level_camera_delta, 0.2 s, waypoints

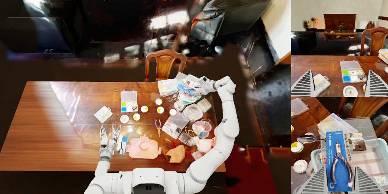R 421 1183 619, -36 88 31, 62 -3 79, 63. L -237 1137 294, 1 35 94, 100 -1 -1, 119. Camera 1415, 1 91 42, 100 -1 0

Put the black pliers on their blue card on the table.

R499506501500500500500
